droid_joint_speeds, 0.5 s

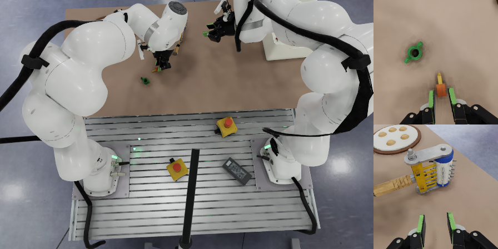R joints -106 -1 132 -137 100 152 -123, 512 -108 99, 37 70 -62, 88 -47 -1, 40. L joints -75 10 35 -124 6 119 -149, 388 120 29, -10 29 -95, 95 31 0, 28. Camera -219 21 1083, 29 -1 -96, -6 -100 -1

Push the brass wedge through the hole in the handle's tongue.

[0.00, 0.00, 0.00, 0.00, 0.00, 0.00, 0.00, 0.54, 0.01, 0.02, -0.01, -0.03, -0.01, 0.04, 0.00, 0.68]
